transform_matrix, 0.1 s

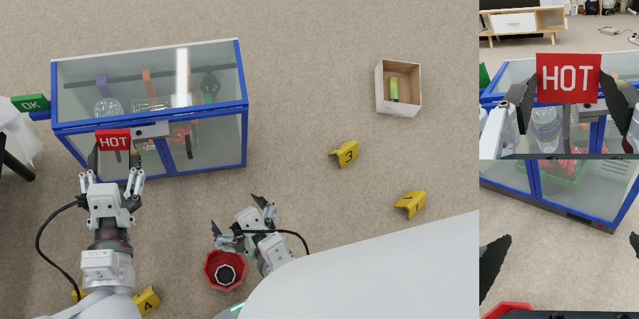R 366 14 168, 79 25 -56, 30 -95 0, 100. L 457 189 416, 98 -18 -7, -18 -98 -6, 56. Camera 103 66 1172, 34 -9 -94, -25 -97 0
right matrix: 0.535 0.299 0.790 0.366 0.167 -0.954 0.248 0.014 0.828 -0.001 -0.560 0.168; gripper: 0.100
left matrix: 0.063 -0.183 0.981 0.457 -0.068 -0.981 -0.179 0.189 0.996 -0.055 -0.075 0.416; gripper: 0.056

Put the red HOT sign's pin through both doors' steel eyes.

right matrix: 0.535 0.299 0.790 0.366 0.166 -0.954 0.248 0.014 0.828 -0.001 -0.560 0.169; gripper: 0.101
left matrix: -0.116 -0.146 0.982 0.479 -0.002 -0.989 -0.147 0.164 0.993 -0.019 0.115 0.425; gripper: 0.015
